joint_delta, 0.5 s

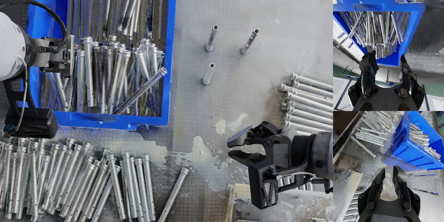R joints 8 -16 -24 -114 -70 -35 -22, 330 -117 111, 4 86 -50, 87 22 44, 21. L joints -70 -61 65 -107 106 -24 40, 435 200 225, 22 -13 -97, -3 99 -14, 60. Camera 248 -5 968, 16 1 -99, 9 -100 0

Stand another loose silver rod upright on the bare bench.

R535424506410425458617499 L500500500500500500500501
